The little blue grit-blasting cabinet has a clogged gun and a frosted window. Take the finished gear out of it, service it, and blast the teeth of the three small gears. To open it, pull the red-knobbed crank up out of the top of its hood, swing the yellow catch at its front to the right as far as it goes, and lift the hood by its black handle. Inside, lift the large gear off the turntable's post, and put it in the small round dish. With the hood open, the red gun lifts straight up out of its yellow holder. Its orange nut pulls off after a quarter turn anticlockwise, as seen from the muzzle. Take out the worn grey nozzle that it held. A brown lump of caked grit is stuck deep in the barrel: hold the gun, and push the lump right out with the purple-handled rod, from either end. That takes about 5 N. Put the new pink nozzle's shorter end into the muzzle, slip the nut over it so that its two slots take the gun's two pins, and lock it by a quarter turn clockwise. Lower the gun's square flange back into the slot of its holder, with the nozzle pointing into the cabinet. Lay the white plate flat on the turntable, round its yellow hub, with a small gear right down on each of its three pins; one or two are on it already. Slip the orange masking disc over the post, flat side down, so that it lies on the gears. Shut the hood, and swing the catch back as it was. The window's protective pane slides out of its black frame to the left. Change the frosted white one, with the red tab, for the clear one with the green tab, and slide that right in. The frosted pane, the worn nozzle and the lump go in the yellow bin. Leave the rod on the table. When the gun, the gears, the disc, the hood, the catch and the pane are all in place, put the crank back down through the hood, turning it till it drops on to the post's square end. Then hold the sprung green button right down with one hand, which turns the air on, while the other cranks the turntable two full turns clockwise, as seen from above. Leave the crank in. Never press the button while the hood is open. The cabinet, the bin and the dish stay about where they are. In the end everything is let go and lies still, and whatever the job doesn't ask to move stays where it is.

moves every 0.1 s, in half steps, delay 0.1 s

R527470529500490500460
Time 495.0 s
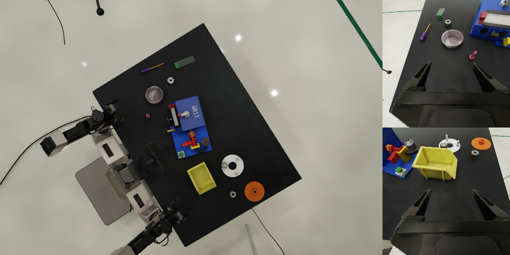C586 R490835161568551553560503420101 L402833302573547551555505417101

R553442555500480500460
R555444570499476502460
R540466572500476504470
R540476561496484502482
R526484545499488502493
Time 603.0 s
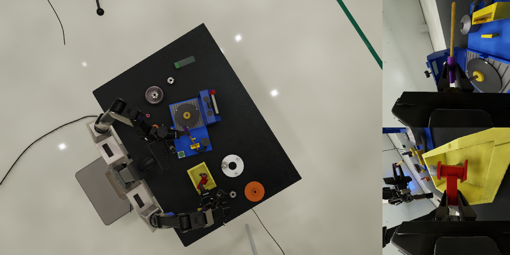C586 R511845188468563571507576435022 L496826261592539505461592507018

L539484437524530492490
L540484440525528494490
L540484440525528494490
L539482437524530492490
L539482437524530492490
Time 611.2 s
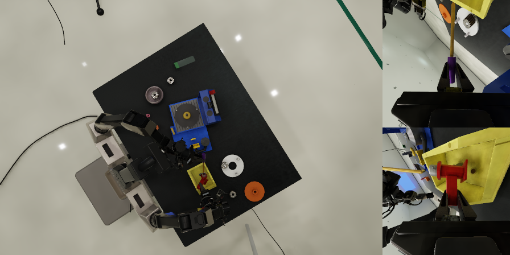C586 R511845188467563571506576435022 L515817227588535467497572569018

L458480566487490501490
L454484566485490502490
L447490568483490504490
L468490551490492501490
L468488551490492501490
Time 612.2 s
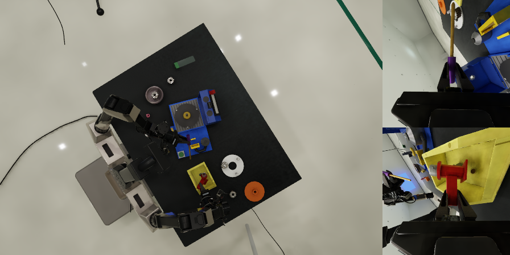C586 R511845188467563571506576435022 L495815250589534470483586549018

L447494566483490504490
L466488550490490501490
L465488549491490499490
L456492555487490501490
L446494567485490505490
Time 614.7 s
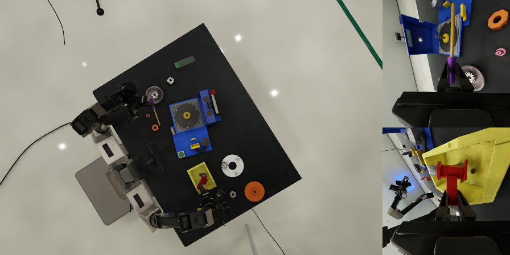C586 R511845188467563571506576435022 L443827302575562478434573482018

L456546548485484535490
L454548547484484537490
L454548547484484537490
L453548548484484537490
L452550546482484536490
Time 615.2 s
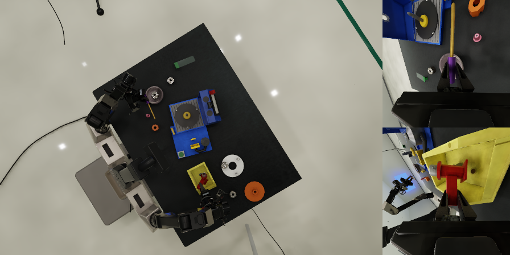C586 R511845188467563571506576435022 L432837311556579476419548467018

L452550546483484534490
L451550545483486534490
L449548543484486537490
L452548543483486534490
L471532527489490521490
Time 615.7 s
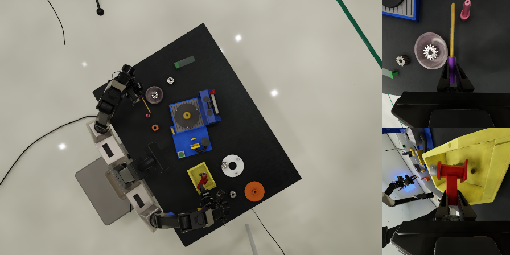C586 R511845188467563571506576435022 L421849320534589470413517453018

L479534518493494515490
L483536513495496511490
L484538514496496510490
L485536509495496508490
L487528506496496507490
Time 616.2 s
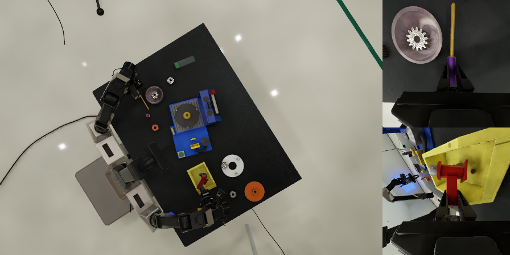C586 R511845188467563571506576435022 L417857325525591467414505449018

L489524502496496507490
L490516501497498505490
L493514500
L496514500
L497514498
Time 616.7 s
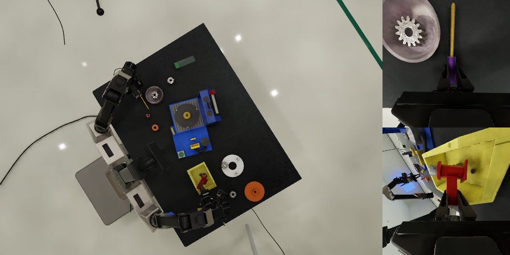C586 R511845188467563571506576435022 L415861326523591466415502448018

L495512497
L495510497
L496512500
L496510500
L496506500
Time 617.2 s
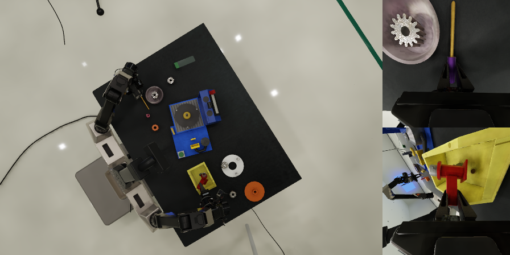C586 R511845188467563571506576435022 L416863326523591465415502448018

L496504500
L496504500
L496504500
L496504500
L496502500
L496502500
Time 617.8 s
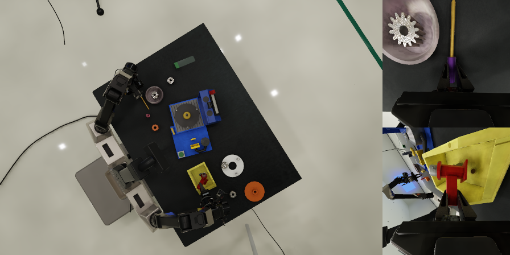C586 R511845188467563571506576435022 L415864326523591465415502448018

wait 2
L498502499499500502514
L498502499499500502514
L498500499500500500512
L504496500
L504496500
L503496502
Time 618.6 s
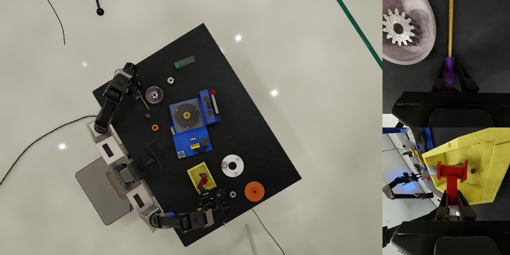C586 R511845188467563571506576435022 L414864325522591465415500448030

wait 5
R474460507 L494474510
R450420516502498501490 L488450519
R443406519 L494450517503498502500
R449418520 L500462507506498502500
R458430518502496497490 L502470497506502502500
R468452513502496497490 L502480497
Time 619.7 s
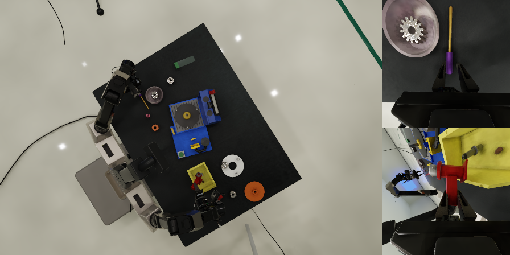C586 R501830191466562571506576436022 L414856327522591465415500448030

R465462523504494498490 L510480480508502505500
R453464534504494500490 L518476460514502509500
R443458542507490497490 L526468443516506508500
R460468527506492494490 L519474458512506503500
R461484535508490495490 L521480459512508503500
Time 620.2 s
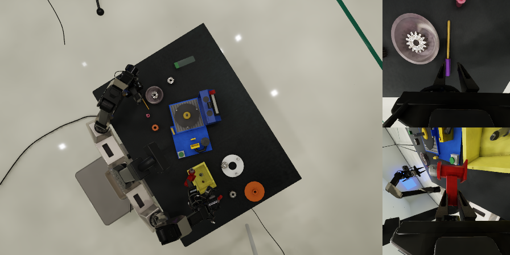C586 R492821198464561570507577437022 L417850320517595473415500448030

R456500548507492500490 L521484452514504509500
R442502558512486500490 L528480437515508507500
R458498537510488499490 L522482455511508502500
R461504539509490501490 L522488455511510502500
R462514549506492502490 L522494450515506507500
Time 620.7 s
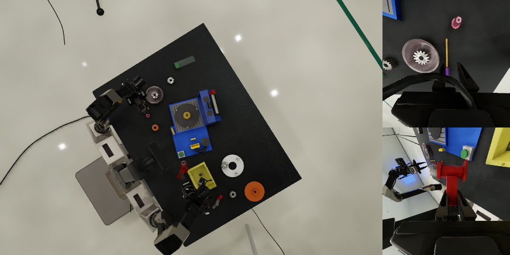C586 R482821208460558571511580441022 L422846310510598483414500449030

R450516561509486501490 L529494435515508507500
R464514541506490502490 L522492450508510503500
R463516543505490503490 L522498450507510504500
R461520551506492502490 L523502448514506509500
R452520562508488503490 L532502435514510509500
